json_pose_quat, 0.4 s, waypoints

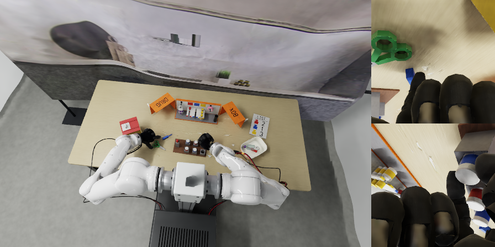R 359 -77 50, 8 5 -100, -86 -51 -10, 19, tips -36 -147 185, -18 -169 182, -25 -129 97, -21 -133 86, 2 -125 79. L 347 265 31, -11 -25 -96, 91 -41 0, 64, tips -58 109 201, -34 186 202, -20 121 109, -9 124 99, 0 122 84. Camera -181 10 1372, 46 3 -89, 10 -100 1
{"right": {"position": [0.359, -0.077, 0.050], "rotation": [0.043, -0.868, 0.495, -0.023], "gripper": 0.019, "thumb": [-0.036, -0.147, 0.185], "index": [-0.018, -0.169, 0.182], "middle": [-0.025, -0.129, 0.097], "ring": [-0.021, -0.133, 0.086], "little": [0.002, -0.125, 0.079]}, "left": {"position": [0.347, 0.265, 0.031], "rotation": [0.075, 0.831, 0.539, -0.113], "gripper": 0.064, "thumb": [-0.058, 0.109, 0.201], "index": [-0.034, 0.186, 0.202], "middle": [-0.020, 0.121, 0.109], "ring": [-0.009, 0.124, 0.099], "little": [0.000, 0.122, 0.084]}}

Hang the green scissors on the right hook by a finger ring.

{"right": {"gripper": 0.000, "index": [-0.019, -0.170, 0.182]}, "left": {"position": [0.347, 0.262, 0.005], "rotation": [0.075, 0.833, 0.537, -0.113], "gripper": 0.066, "index": [-0.033, 0.186, 0.202]}}
